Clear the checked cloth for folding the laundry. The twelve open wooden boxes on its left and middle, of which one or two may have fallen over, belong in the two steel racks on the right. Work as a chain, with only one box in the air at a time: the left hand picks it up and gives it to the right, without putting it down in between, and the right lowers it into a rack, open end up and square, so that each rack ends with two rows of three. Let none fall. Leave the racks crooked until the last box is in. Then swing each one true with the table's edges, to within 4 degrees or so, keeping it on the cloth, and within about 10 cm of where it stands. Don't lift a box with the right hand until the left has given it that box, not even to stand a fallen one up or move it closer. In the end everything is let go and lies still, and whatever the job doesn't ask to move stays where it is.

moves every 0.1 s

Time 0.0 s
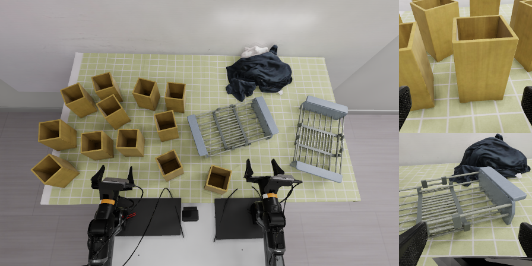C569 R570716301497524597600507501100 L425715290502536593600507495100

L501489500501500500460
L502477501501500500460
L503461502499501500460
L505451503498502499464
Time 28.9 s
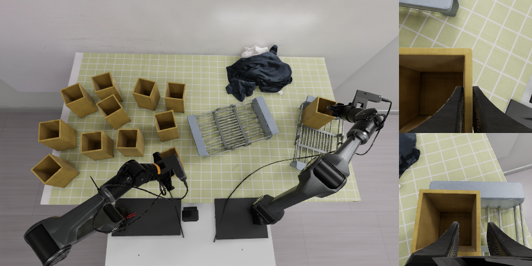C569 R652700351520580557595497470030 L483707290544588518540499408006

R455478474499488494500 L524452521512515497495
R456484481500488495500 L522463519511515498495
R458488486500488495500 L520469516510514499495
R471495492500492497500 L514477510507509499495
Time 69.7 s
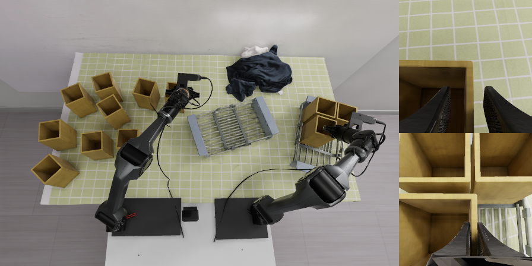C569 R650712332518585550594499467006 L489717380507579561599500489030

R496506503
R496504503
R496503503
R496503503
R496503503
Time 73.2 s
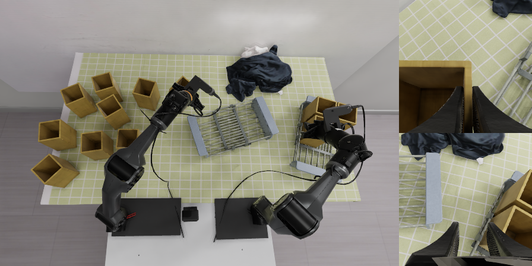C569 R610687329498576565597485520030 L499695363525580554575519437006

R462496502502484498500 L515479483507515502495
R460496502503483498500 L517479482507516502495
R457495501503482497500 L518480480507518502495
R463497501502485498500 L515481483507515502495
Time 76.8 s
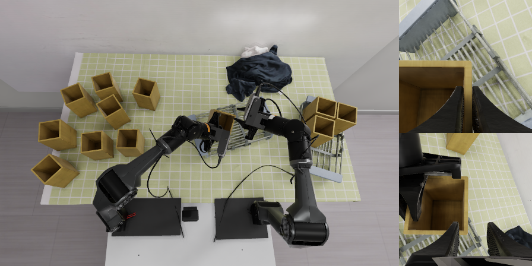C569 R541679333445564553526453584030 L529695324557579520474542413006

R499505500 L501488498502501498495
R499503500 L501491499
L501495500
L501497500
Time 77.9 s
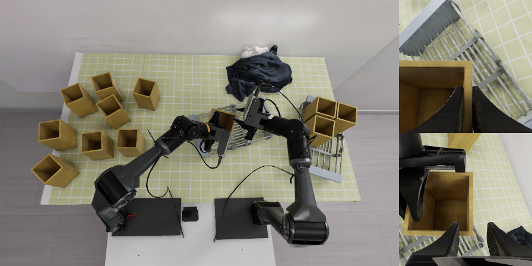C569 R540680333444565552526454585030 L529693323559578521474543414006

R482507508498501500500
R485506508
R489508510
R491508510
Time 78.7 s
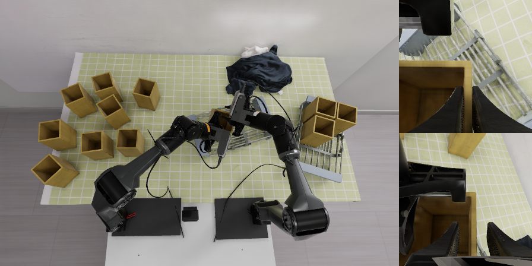C569 R531685338444565551526455586030 L529693323559578521474543414006

R496506505
R496506505
R498504504
R498504503
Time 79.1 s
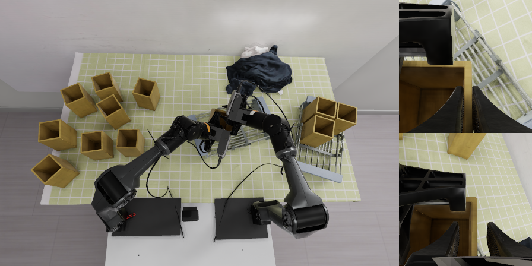C569 R529687340444565551526455586030 L529693323559578521474543414006

R498504503
R499503503
R501502502
R502501501
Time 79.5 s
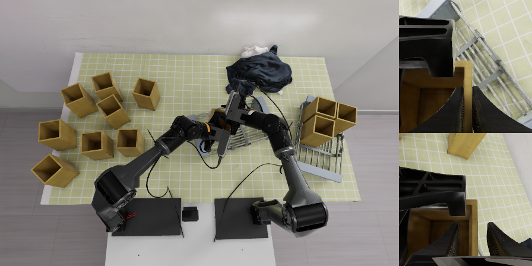C569 R528688340444565551526456586030 L529693323559578521474543414006

R502500500
R502500500
R502500500
hold
hold
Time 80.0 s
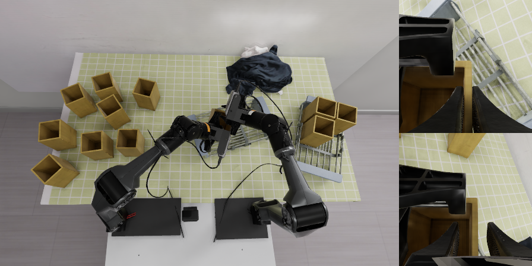C569 R529688340445566551526456586030 L529693323559578521474543414006

hold
hold
R500499500501500501470
R500499500501500501470
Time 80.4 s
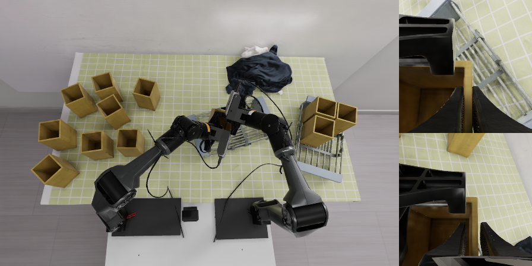C569 R529688340445566551527456586011 L529693323559578521474543414006

R500499500501500500486
R499498500501500500495
R500498500500500501495
R500499500500500500495
L500500500500500500525
L500500500500500500525
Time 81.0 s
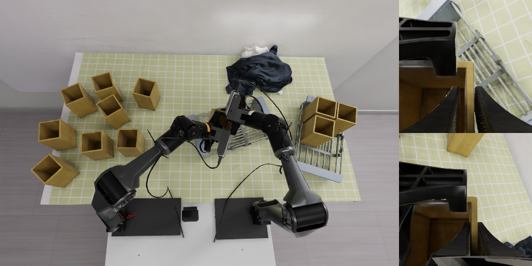C569 R529688340445566551527456586006 L529692323559578521473544414013

L500501500500500500517
R500497500 L499507500
R500497501 L499509500
R500497501 L499509499
R500497500 L499508499
R506504503 L494501497
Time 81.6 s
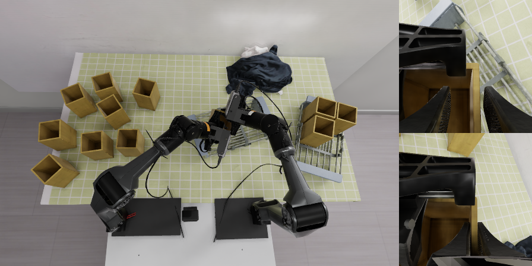C569 R529689340445566551527456586006 L529690323560577523474546415029

R512511505 L488494495
R525511505501505500495 L479486493498497501500
R536509504499510501495 L471479491497495500500
R533505504499510501495 L473481494498494500500
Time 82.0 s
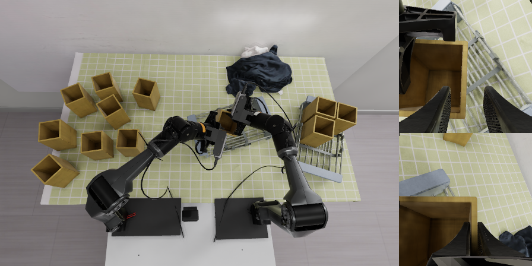C569 R537692342449567553530456584006 L524686321560577523476544414029

R536496502501512501495 L473488496497491500500
R538491500501514501495 L472494497496488500500
R542489498500516501495 L470497498494486499500
R531492498500512501495 L478497500496489499500
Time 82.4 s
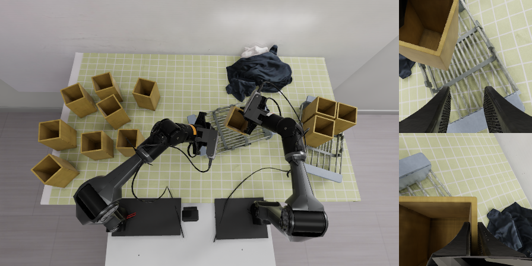C569 R549690343457566562543455578006 L516684319557578526486540410029

R532493496499512501495 L479496501497489498500
R535491495499513501495 L478497502497487498500
R541489495499515502495 L474498502496485498500
R530491496500511501495 L481497503498488498500
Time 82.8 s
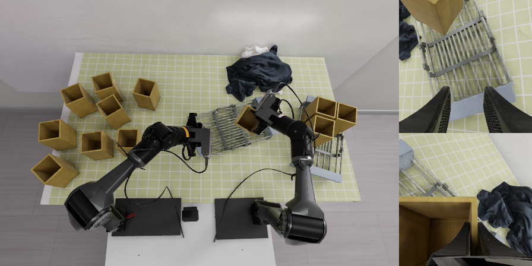C569 R561688342466567566554456572006 L509684318554578530499537407029

R530488496501512501495 L480498503498488498500
R534485495501513501495 L478499503497487498500
R541482495501516501495 L475500502496485498500
R530486496501512500495 L481499502497489498500
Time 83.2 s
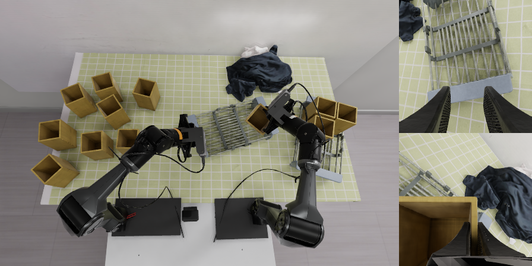C569 R572684342475567570564456564006 L503684318551579534511533406029

R530486495501512501495 L481499502498488498500
R534486494501513501495 L479499503497487498500
R541483493501515501495 L476500503497485497500
R530486494501512500495 L481500503498489498500
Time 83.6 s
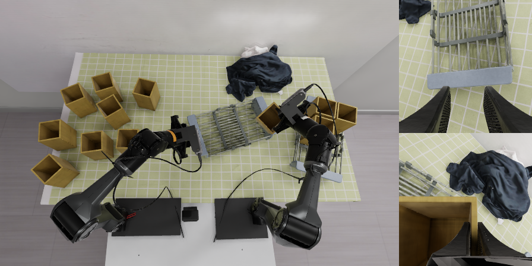C569 R583681340485567573572457554006 L496684318548579538524529408029

R530486493501512501495 L481500502498489498500
R534486492501513501495 L479501502497487498500
R541484491501515501495 L476501502497485497500
R532487493501512500495 L481500502498488498500
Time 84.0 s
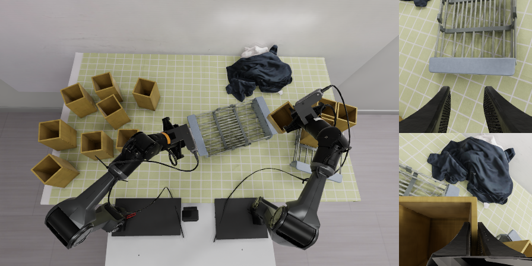C569 R594676338495566575579457543006 L490685317544580541537525411029

R532488493501512501495 L481501503498488498500
R535489492501513502495 L480501502497487498500
R542488491501515502495 L476502502497486497500
R533491493501512501495 L481501502498489498500
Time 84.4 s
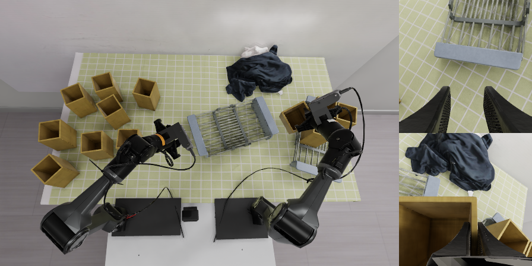C569 R605672336505565576585457531006 L484686317540581544549521415029

R533492493500511501495 L481502501498489498500
R536491491500512502495 L479502501498487498500
R542490490500514502495 L476504501497485498500
R533492492501511502495 L481502502498488498500
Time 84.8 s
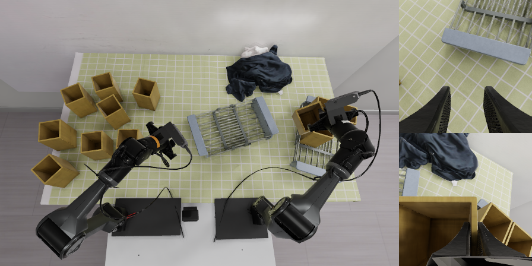C569 R616669334514565575588458520006 L478688316536581546560518422029

R533493491501511502495 L481502501498488498500
R537492490501512502495 L479503500497487498500
R542491488501513503495 L476504500497486498500
R533493491501510502495 L480504500497489499500
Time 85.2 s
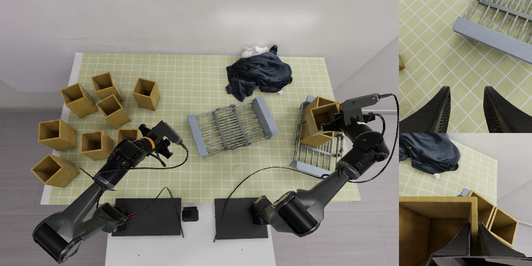C569 R627667331522565573591459509006 L473689316532581548570514430029

R533494490501510502495 L480505499497489499500
R536495489501511503495 L478506499497487499500
R542494487501512503495 L475506498496485499500
R533495490500510502495 L480505499497488500500
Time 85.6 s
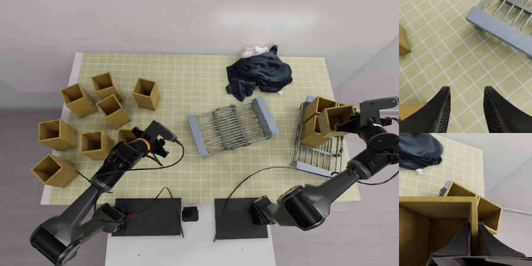C569 R639665328528565570592461499006 L467690315527582550579510440029

R533497490500509503495 L480505498497488499500
R537499488500510504495 L478506498497487499500
R543499486501512505495 L475507498496485499500
R533500489501509504495 L480505498497489499500
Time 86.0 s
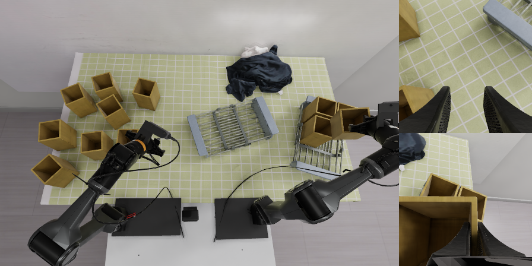C569 R650665325533567567593465489006 L462692314522584550587507451029

R532505490501509504495 L480506498497488499500
R534509490500509506495 L478506497497487499500
R540512489500511507495 L476508497496485499500
R531510491500508505495 L481506498497489500500
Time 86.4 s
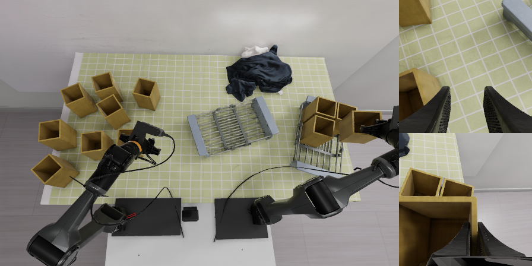C569 R661668322535569563594470481006 L456694314517585550593503463029

R526517493500508507495 L481506497497489500500
R524524496500507509495 L479507497497487500500
R526531497500508511495 L476509497497485499500
R521525497499507509495 L481507497498488500500
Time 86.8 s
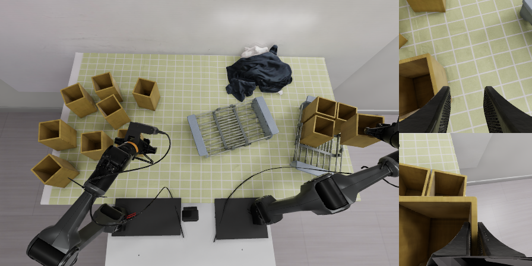C569 R669676322532573560594479475006 L451696313512586550597501475029

R516527500499506509495 L481507497498488500500
R512528502499505510495 L480508498498487500500
R510529504500505510495 L480509498497487499500
R508527505500504509495 L481508498497488500500
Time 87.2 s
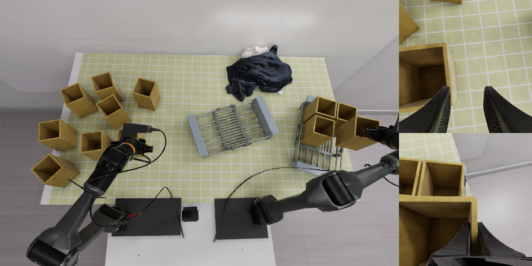C569 R672686322527578557595489470006 L447698312507587549599499488029

R505517503500503506495 L487505498498492500500
R503514504500502505495 L490507499499495501500
R501512505500502504495 L491509501499496501500
R501511505500502504495 L491509502499496501500
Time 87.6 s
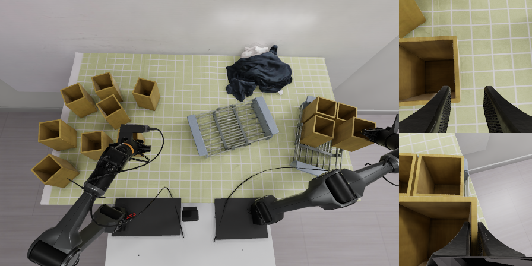C569 R673692323524580555595494468006 L444700311504588548600499494030

R500510505500501503495 L493507504500496500500
R501510504501501503495 L494507504500497500500
R501509504 L495507504
R501509504501501503495 L495508504500497501500
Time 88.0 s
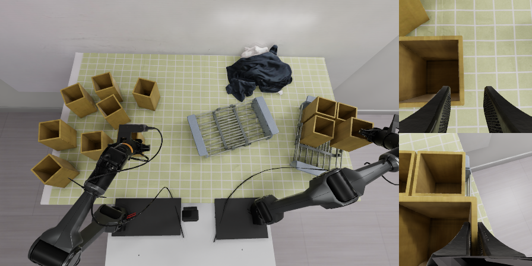C569 R673695324522581555595496468006 L443702312503588548600498496030

R501510505501501503495 L495508504500497501500
R500508505 L496506503
R499504504 L497504502
R499501503 L497503502
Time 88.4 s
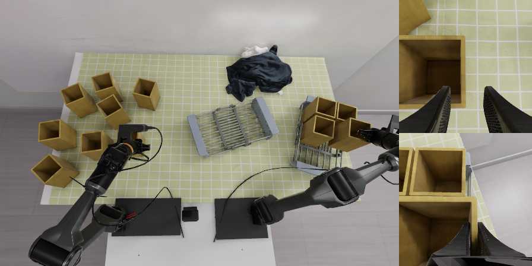C569 R673697324520582554595498468006 L443703313503588548600498498030

R499500503 L497503502
R499500503 L497503502
R499500503 L497502502
R499499502 L497502501
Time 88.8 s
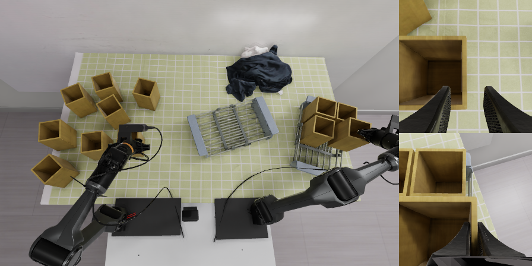C569 R673697325520581555595498468006 L442704313502588548600499498030

L498501501
hold
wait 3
R499501502499500500495 L500509505
R497503504 L500517511
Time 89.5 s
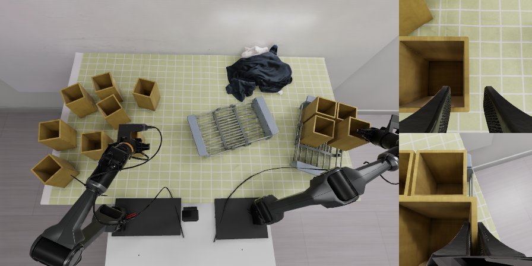C569 R673697326520581555594499467006 L442705314501588548600499499030

R496506505498500501495 L500525515
R497508504 L500528517
R498510502 L501524515
R500512500 L501519513
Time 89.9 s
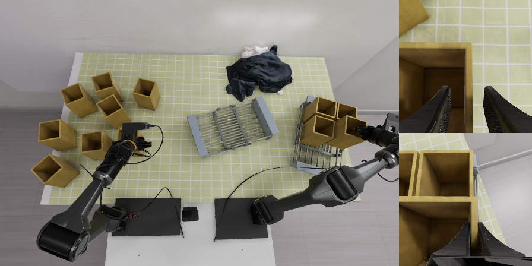C569 R671700328519582555594501467006 L442714319501588547600499499030

R501516499 L501512509
R502519498 L501508506
R502520499 L500504503
R501518500
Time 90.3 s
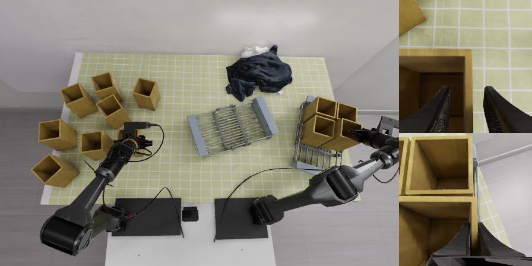C569 R671707327519583553594501466006 L442717321501588548600499499030

R501514500
R501512500
R501509500
R501508500
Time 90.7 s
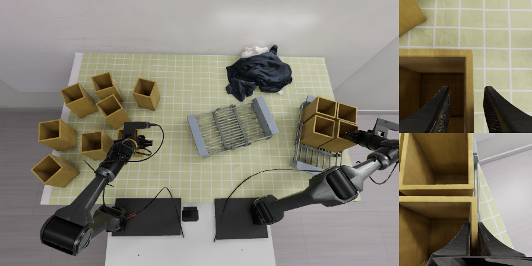C569 R671711327519582554594500466006 L442717321501588548600499499030

R500508500
R500507500
R500507500
R500507500
